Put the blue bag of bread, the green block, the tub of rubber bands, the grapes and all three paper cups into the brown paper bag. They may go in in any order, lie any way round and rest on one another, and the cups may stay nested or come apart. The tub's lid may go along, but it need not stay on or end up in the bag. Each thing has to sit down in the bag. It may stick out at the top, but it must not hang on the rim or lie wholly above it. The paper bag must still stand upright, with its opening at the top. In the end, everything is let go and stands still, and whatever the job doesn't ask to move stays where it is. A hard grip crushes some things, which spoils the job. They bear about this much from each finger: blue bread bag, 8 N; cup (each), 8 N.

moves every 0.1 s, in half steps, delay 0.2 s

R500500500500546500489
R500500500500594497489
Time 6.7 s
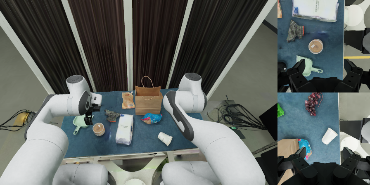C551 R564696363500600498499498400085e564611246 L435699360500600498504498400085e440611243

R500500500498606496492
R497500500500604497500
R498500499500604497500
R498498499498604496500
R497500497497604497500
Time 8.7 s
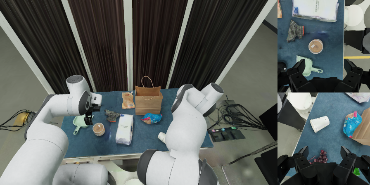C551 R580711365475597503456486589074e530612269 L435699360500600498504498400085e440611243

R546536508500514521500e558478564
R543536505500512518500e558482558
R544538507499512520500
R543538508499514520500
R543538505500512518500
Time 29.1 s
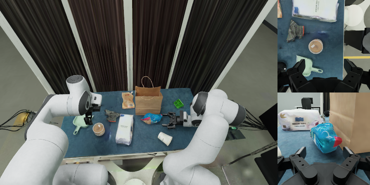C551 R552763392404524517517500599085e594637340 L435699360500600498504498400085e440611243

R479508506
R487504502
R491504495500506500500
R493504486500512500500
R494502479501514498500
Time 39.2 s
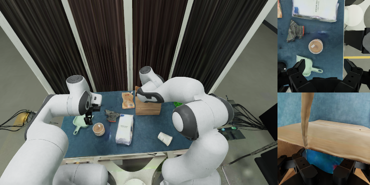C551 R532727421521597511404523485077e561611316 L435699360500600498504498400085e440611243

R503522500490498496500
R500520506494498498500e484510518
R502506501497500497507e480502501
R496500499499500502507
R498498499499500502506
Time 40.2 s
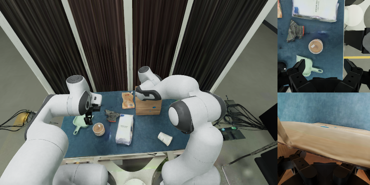C551 R533731422524597504405524482085e559614321 L435699360500600498504498400085e440611243

R498406493498500506500e491478452
R494404489498500511500
R492404491496500520500
R490406494493498526500
R483410517493498526500
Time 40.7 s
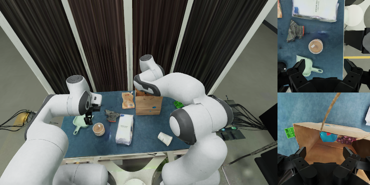C551 R531707421518598504403519482085e558609311 L435699360500600498504498400085e440611243

R479416537493500523500
R485456529495500515500
R496492510496498505500
R500510494
hold
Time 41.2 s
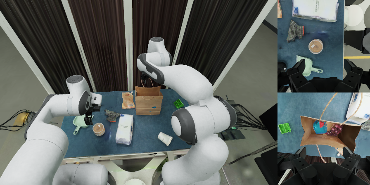C551 R528688426500600500402500481085e559609310 L435699360500600498504498400085e440611243

hold
hold
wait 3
R527508505495510506500 L487518512506492490500
R556516509490520512500 L473536522511484481500
R556516512490516515500 L470540519510486482500
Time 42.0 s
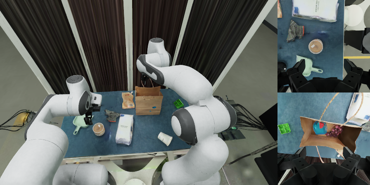C551 R528689425500600499402500482085e559609311 L435699360501600499505499400085e439611244

R547516509491516513500 L475536520510488482500
R543516503490520515500 L478532529511484478500
R544516504492516512500 L475534520509488481500
R550518506494518513500 L475540520509488481500
R544520498493526515500 L475538526511482475500
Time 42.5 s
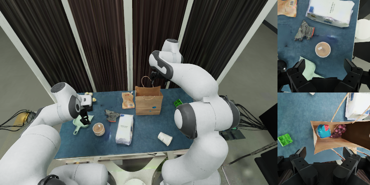C551 R543694427487599492401487501085e563610314 L427708366518598510520506402085e437609248

R538516499494518513500 L474534517509488481500
R542522497495518515500 L480540514507488482500
R536526495494526516500 L484538521511482475500
R553536488494532519500 L469560518515480471500
R554538486494532519500 L470562514515480471500
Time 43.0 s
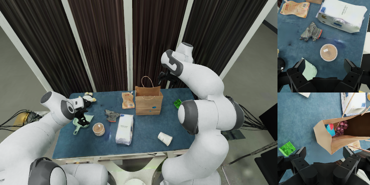C551 R555699427474596490405476522085e568611316 L421717371534592521535508407085e432607256

R536540483494530519500 L484554510516480469500
R533540481494530519500 L483558504518482470500
R532546475494530519500 L485562495518482473500
R529548472493530518500 L492562493518482473500
R522550469493530518500 L497560485519482472500
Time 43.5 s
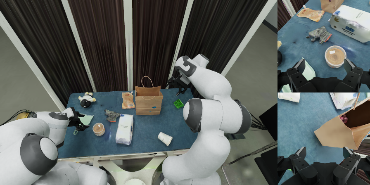C551 R568710422455589495422464551085e572611315 L415733372552575541555508417085e424605273

R520550467493530518500 L497560476521482473500
R519550463493530518500 L505556467519482475500
R516550463493528518500 L510554464518482476500
R507532477496518510500 L509534474513488485500
R506526478498514509500 L511526478513490488500
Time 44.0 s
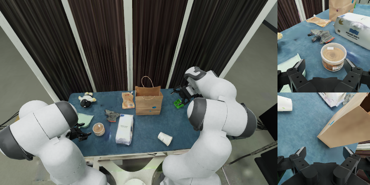C551 R574724413441581502446459574085e576611314 L415748365559553561570504428085e428609304

R504522480495516509500 L513518485512490486500
R508528472495516512500 L515528473512488486500
R506524481498512509500 L513524479509492489500
R500510494500506503500 L514512499508492491500
L512512505507492492500
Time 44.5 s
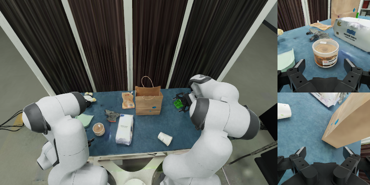C551 R577732405435575508462458583085e578611314 L419756358558538572577502436085e426621326

R499496504 L513512506507492495500
L511510502507494495500
L511508502507494495500
L510508504505492494500
L510510504505492494500
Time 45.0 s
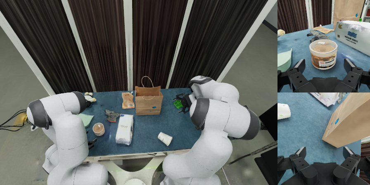C551 R577733405435575509463458583085e578611313 L422758358556530577581501441085e422628333

L507506501504496498500
hold
hold
hold
hold
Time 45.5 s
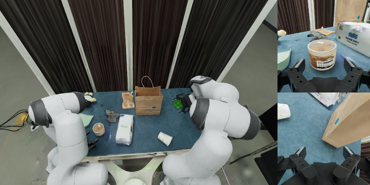C551 R577732405435575509463458583085e578611313 L424760358553526580583500445085e421631336

hold
L509504529
L522508557
L522508545
L521512534
L519512533
L527514536
L522514527
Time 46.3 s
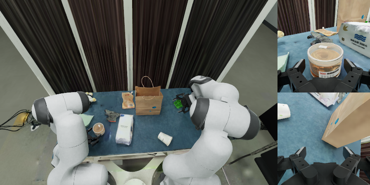C551 R577732405435575509463458583085e578611314 L428761368553526581583500445085e425630336

L508508509
L505506507
L505504504501500498460
L503504503500500500460
L500504500500500500460
